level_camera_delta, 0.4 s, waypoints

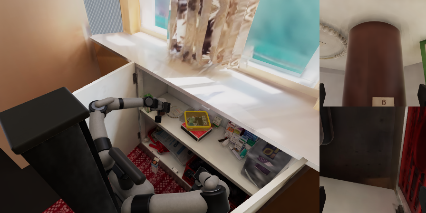R 240 1043 431, 3 100 3, 71 -4 70, 89. L 18 856 936, 11 75 65, -99 1 16, 87. Camera 934, 1 67 74, 100 -1 0

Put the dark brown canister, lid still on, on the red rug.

L503500521501500501501
